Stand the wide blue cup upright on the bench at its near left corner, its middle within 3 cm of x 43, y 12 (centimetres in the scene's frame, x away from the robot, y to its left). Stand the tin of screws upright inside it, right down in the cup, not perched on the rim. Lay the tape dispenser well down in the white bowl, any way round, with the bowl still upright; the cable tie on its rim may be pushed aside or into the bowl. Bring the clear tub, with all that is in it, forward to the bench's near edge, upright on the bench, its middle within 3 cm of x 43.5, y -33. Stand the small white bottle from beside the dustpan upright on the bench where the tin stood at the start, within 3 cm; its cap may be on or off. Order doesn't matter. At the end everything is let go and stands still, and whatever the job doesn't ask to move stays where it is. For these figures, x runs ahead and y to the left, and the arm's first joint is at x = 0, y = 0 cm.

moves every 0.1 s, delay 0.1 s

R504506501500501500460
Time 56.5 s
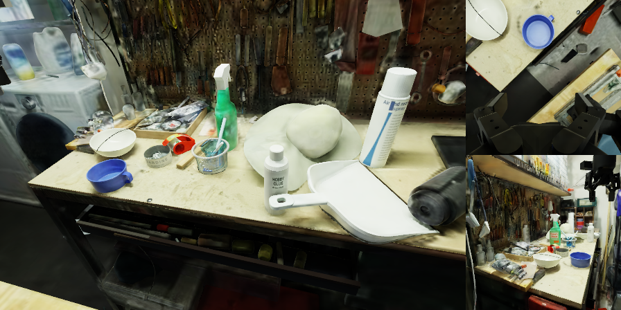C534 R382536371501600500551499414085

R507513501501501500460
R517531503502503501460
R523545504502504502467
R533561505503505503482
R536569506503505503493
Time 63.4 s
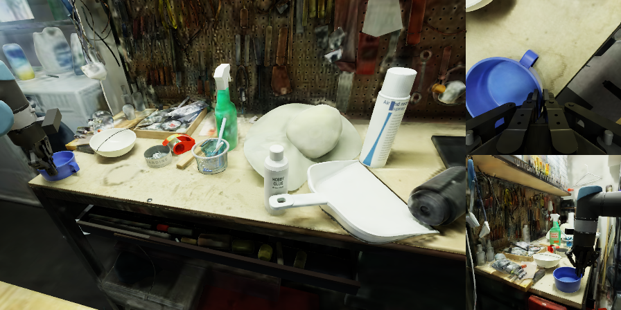C534 R363602393496599510537510408005

R499501500500500500540
R500493500500500500540
R500486500500500500540
R505474502500499500540
R510468505500498500531
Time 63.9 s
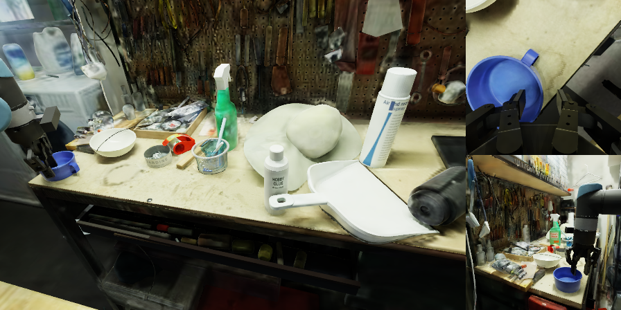C534 R363599392496600509537510408047

R533468514499496499520
R551473522499494499508
R569482529498492499500
R573487530498491499500
R577493532498491499500
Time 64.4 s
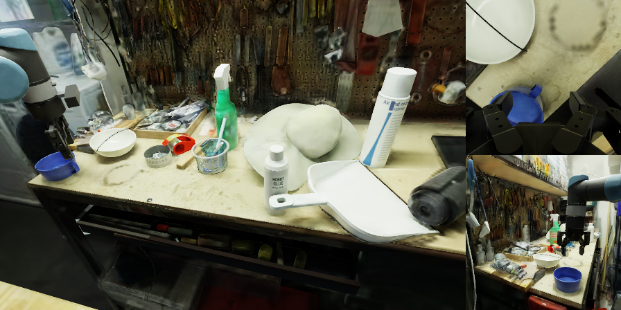C534 R381588400496600506544507411072

R578495532498491498500
R578497532498491498500
R578498531498490498500
R578499531498491499500
R577499531498491499500
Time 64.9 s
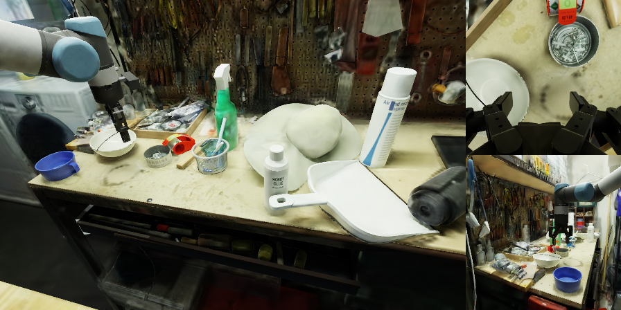C534 R416587415498600503557503418072

R570499528498492499500
R563499525498492498500
R545499518499495499500
R531499512499496499500
R514499505
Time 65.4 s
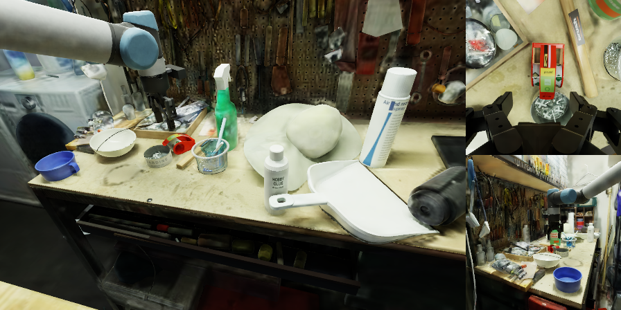C534 R442587426500600500566500425072

R506499502
R502498501
R501498501
R501498501
hold
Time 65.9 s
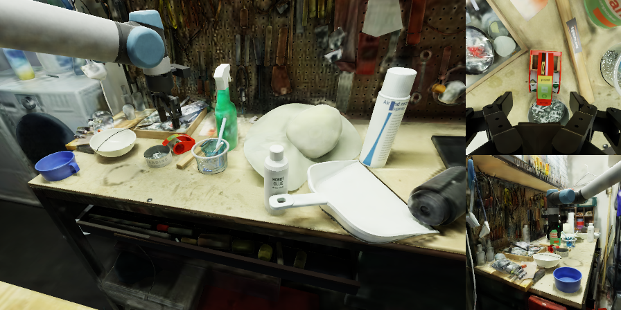C534 R445587427500600499567500426072

hold
R501504499501501500500
R501510498501502500500
R501521497500503500500
R501528496500503500500
R501530497
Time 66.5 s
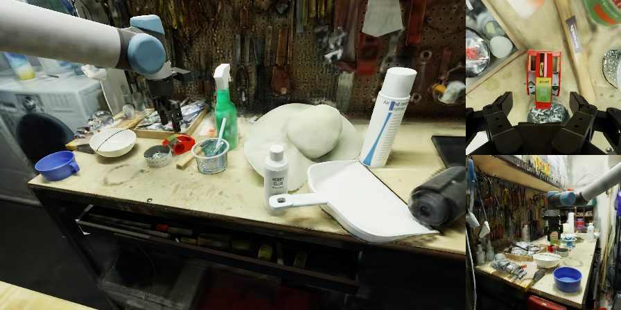C534 R445591426500600500565500424072

R500527498
R500520500
R499516499
R499508499
R499505499
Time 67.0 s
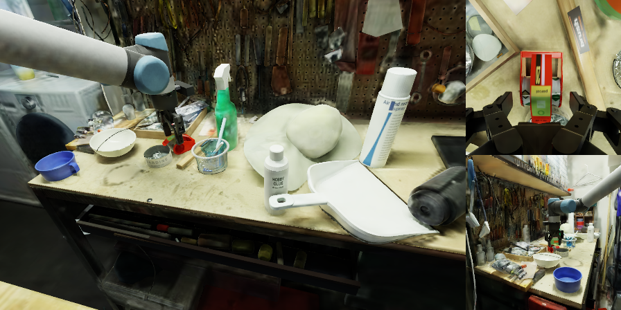C534 R445600426500600500564500424072

R500502499
R500502499
hold
R499502500
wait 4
R500500500500500500460
R500500500500500500460
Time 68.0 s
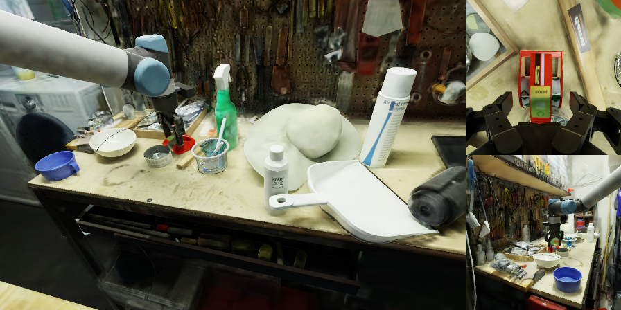C534 R445601425500600500564500423071

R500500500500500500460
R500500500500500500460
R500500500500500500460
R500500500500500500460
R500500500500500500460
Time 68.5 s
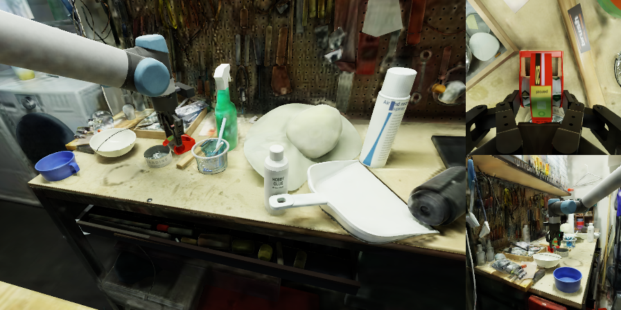C534 R445601425500600500564500423052

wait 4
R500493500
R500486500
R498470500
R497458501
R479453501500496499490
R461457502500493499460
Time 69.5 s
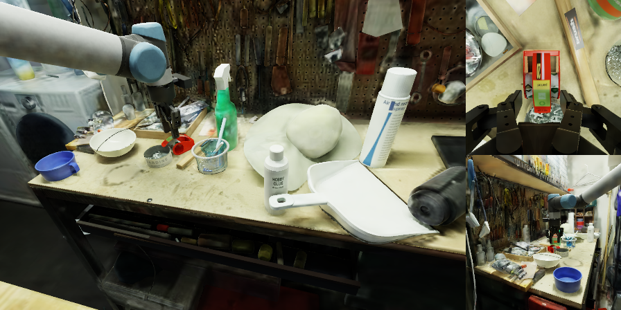C534 R444592425499600499565500424045

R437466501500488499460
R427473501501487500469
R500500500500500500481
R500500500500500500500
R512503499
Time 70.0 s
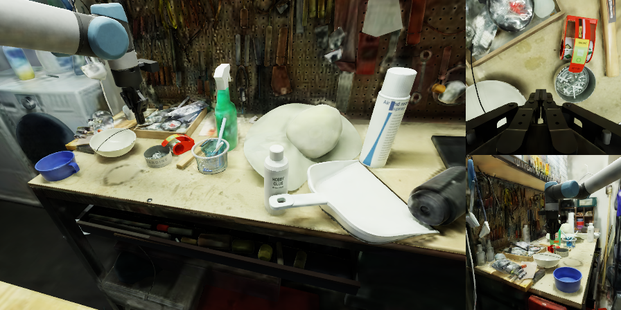C534 R428583425499600499572500431001

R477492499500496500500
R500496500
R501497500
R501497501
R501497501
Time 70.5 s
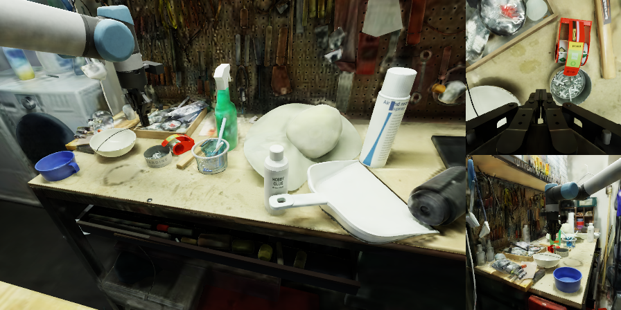C534 R426583425499600499572500431001

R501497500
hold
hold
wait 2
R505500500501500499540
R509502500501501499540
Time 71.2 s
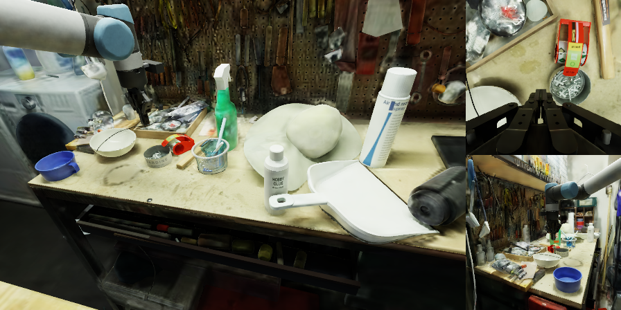C534 R426582425499600499572500431001

R522506499501503499540
R532510499500505500540
R540512499500506500540
R540512499500506500534
R531510499500504500523
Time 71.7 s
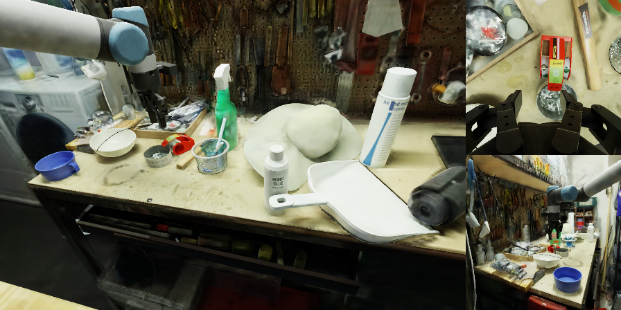C534 R438585425500600500568500427055

R522508499500503500511
R509505500
R504503500
R501502501
R501502501
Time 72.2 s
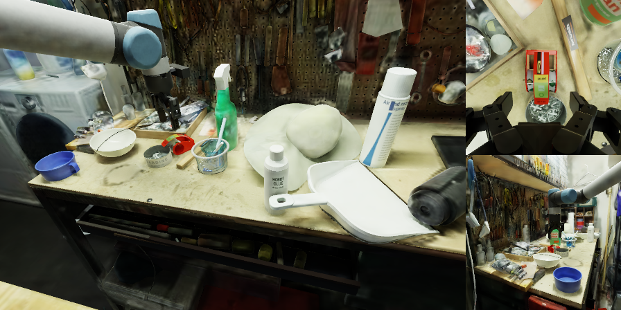C534 R445587425500600500566500425072

R500503500
R500503500
R500502500
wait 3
R500506500
R500512500
R499523500
R499530500
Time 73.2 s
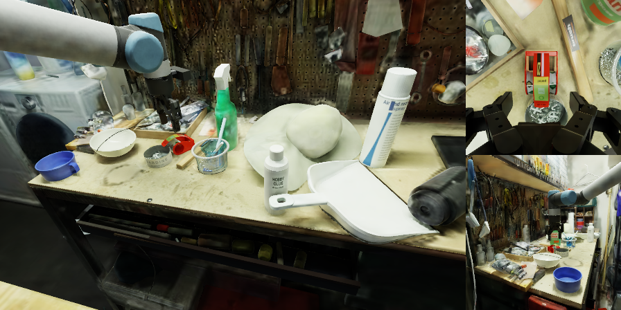C534 R445589425500600500566500425072

R499531500
R499528500
R499520499
R499515499
R499507499
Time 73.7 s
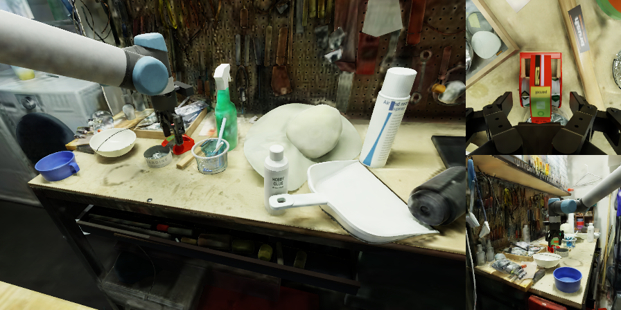C534 R445601425500600500566500425072

R499504500
R499502499
R499502500
hold
hold
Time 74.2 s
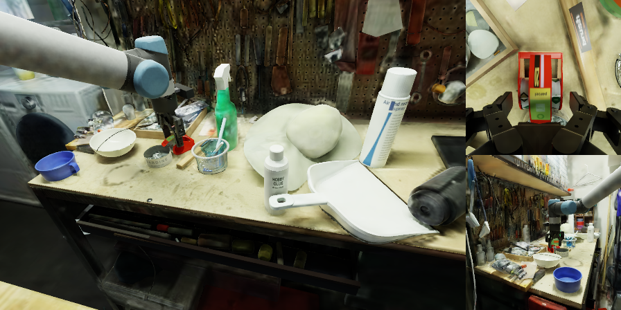C534 R445602425500600500566500425072

hold
hold
R499500500500499500460
R499500500500499500460
R499500500500499500460
R500499500500500500460
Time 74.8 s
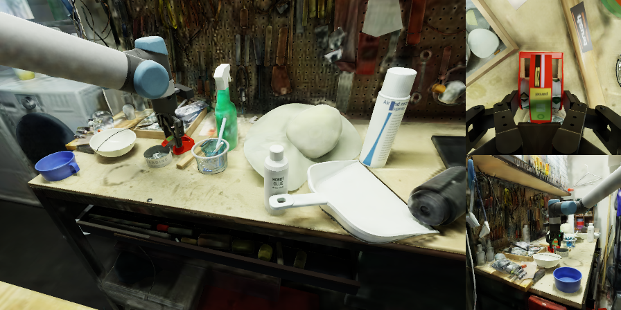C534 R445602425500600500566500425054

R500498499500500500460
R500499499500500500460
R500498499500500500460
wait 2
R500498500
R500498500
R500491500
R500484500
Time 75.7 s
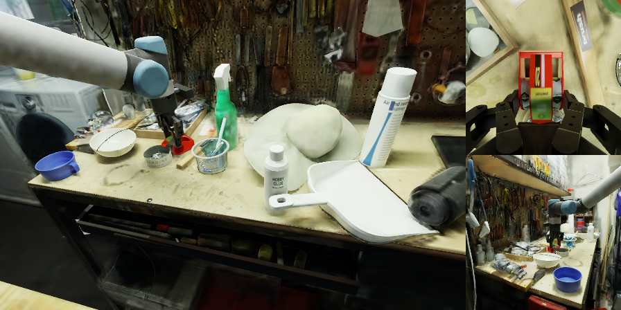C534 R445602425500600500566500425052

R499469500
R498459500
R479455501501496499490
R461460502501493499490
R437470502501489499490
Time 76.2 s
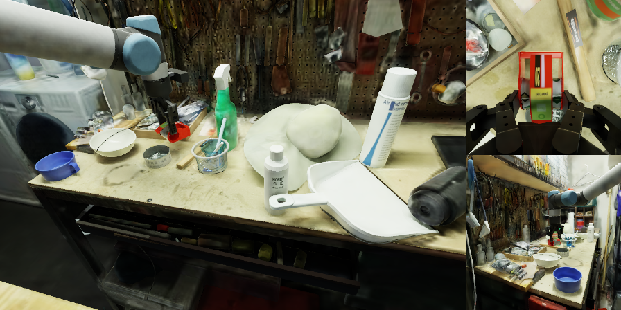C534 R441588424500600500568500427052

R428477502500488500490
R419485501500486500490
R419489501500486500490
R424499500500487500490
R429506501500488500490
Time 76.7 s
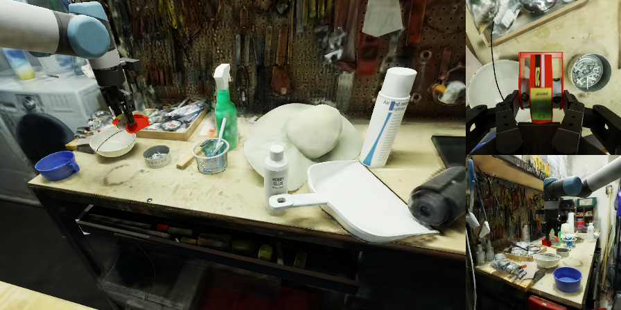C534 R408580425500600500581500441052

R452521501500492500490
R470531501500495500490
R491538500
R495538500
R499529500
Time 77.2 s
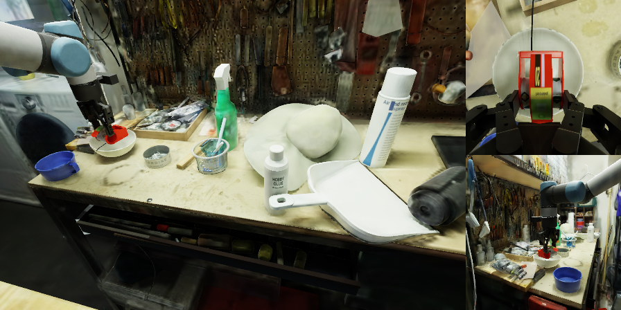C534 R392590425500600500586500449052

R499520500
R499509500
R499505500
R499502500
R499502500
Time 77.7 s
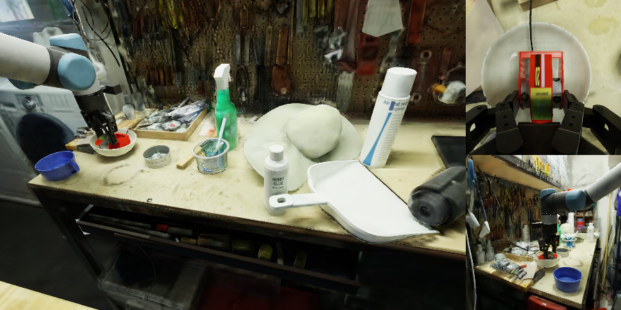C534 R392597425500600500586500449052

hold
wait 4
R500500500500500500514
R500500500500500500514
R500495500500500500514
R500489500500500500510
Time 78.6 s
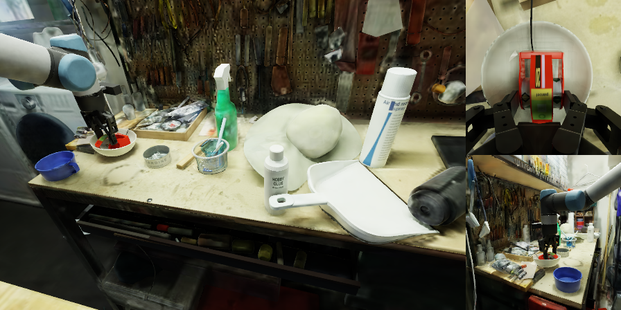C534 R391597425500600500586500449061

R502476500
R504466500
R519467496
R533474491
R553489485
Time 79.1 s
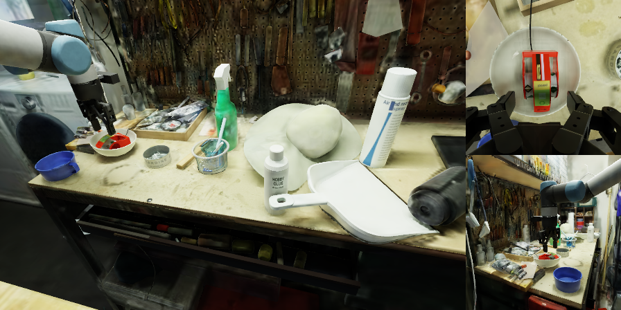C534 R394588424500600500586500449066

R562496483
R569506481
R568509481
R561510483
R553508486
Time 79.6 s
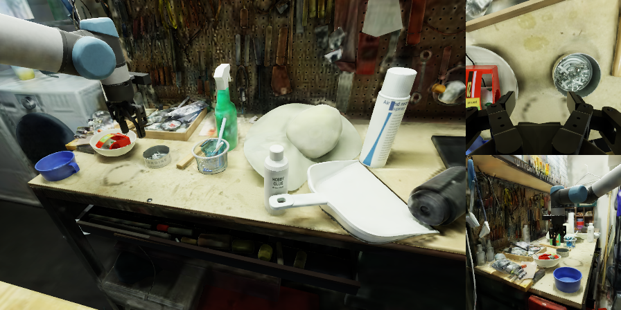C534 R421589416500600500586500449066

R536505491
R525502494
R512499498
R507498500
R503498501
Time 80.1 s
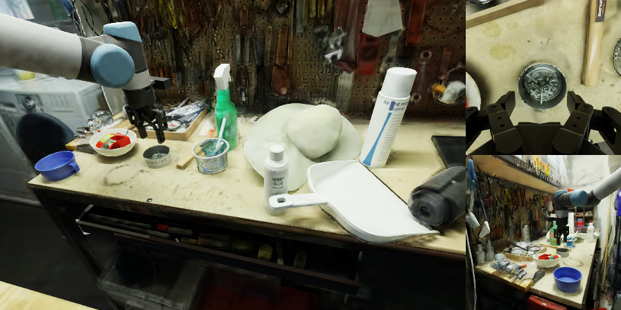C534 R433592413500600500586500449066

R503498501
R502498500
hold
hold
hold
R500504500500500500464
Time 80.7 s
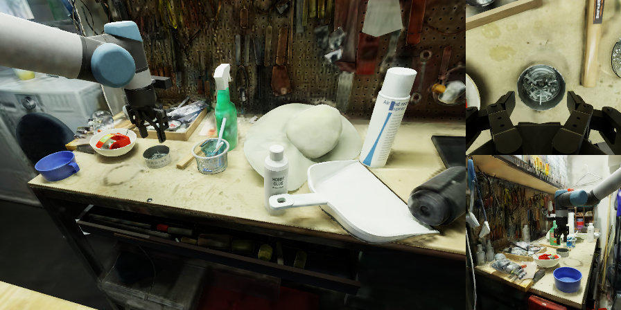C534 R434591413500600500586500449066

R500509499500500500464
R499519498500500500466
R498524497500500500480
R498529498500500500495
R498528498
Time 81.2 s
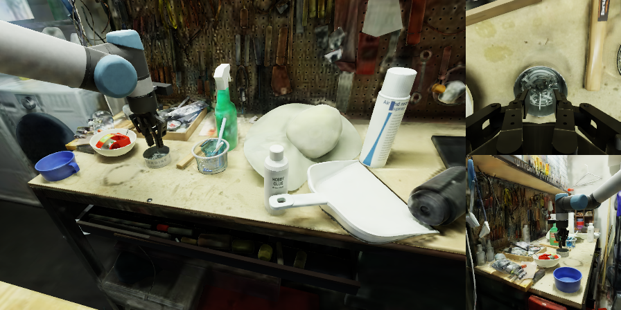C534 R434597413501600501586500449030

R498524499
R498517498
R499510499
R498506499
R498503499
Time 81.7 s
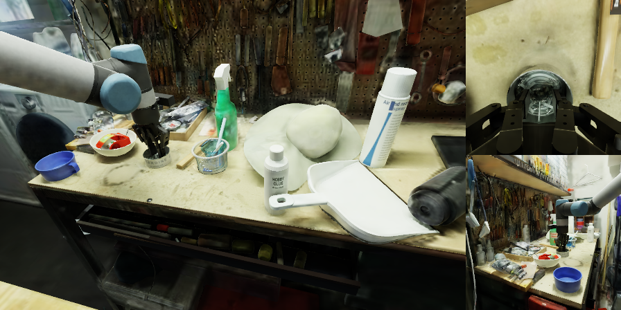C534 R434604412501600501586500449030

R498502499
R498502499
R499502499
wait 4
R500500500500500500540
R500500500500500500540
